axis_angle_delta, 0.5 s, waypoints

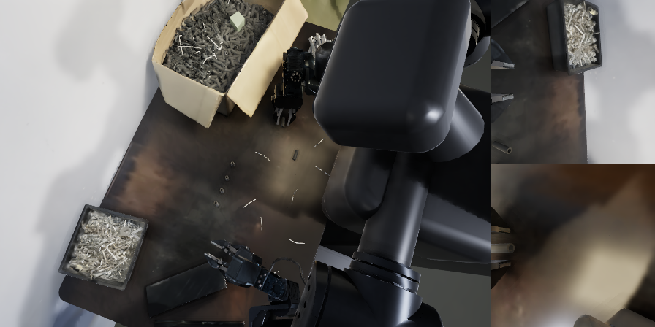R 191 -206 19, -9 34 -94, -96 -28 -1, 28. L 230 239 122, 87 -8 -49, -9 -100 0, 26. Camera 162 197 953, 9 -23 -97, -93 -36 0

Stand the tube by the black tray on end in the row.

right position: 0.0 -0.2 -0.5; rotation: -0.63 0.21 0.74 1.3; gripper: 2.7
left position: 0.0 0.0 0.0; rotation: -0.11 -0.97 0.23 0.4; gripper: 2.7
